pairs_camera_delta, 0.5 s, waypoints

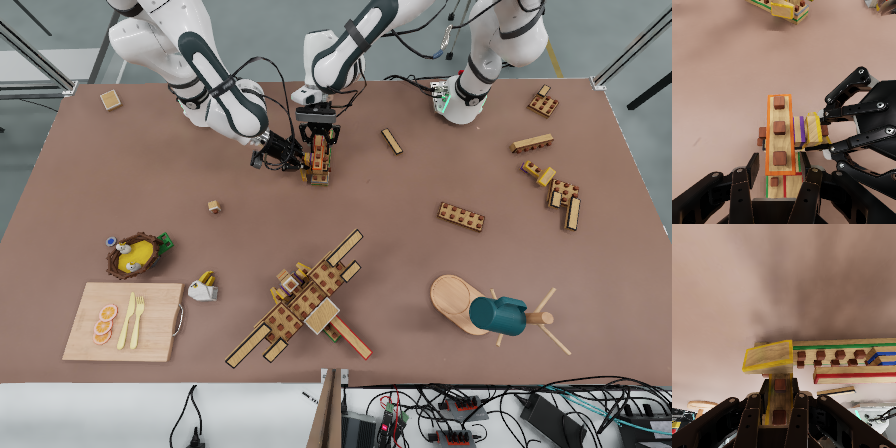R -108 -221 992, 72 29 63, 8 -94 34, 31. L -57 -261 977, -3 76 65, -99 -8 6, 54. Camera 939, -2 -34 -94

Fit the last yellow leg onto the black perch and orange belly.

R: position x=+1 y=+1 z=+0 rotation rx=+0.0 ry=+0.0 rz=-0.1 grip=-31 | L: position x=+0 y=-27 z=-25 rotation rx=-0.1 ry=-0.4 rz=+0.1 grip=+1
